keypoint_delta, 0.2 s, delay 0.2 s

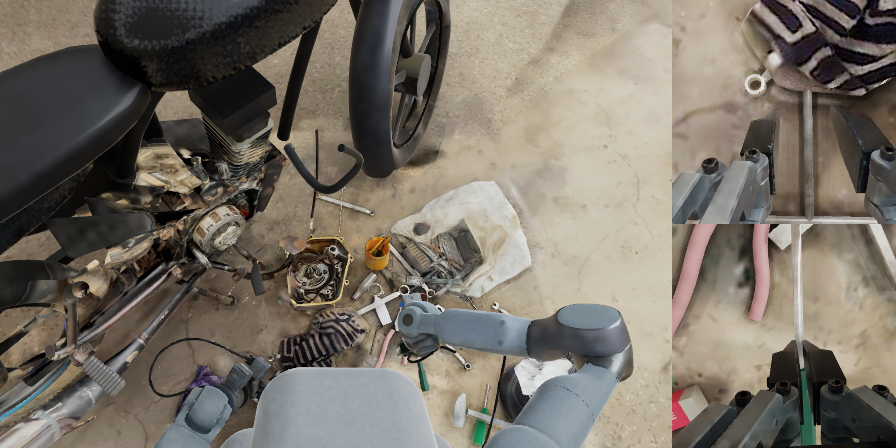R 239 1386 372, 14 99 2, 98 -14 14, 5. L -148 1419 332, 35 82 45, 79 0 -61, 32. Camera 1475, 2 88 48, 100 -2 0

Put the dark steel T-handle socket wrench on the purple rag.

R500500500504499500495501499 L503507502505499494499499502
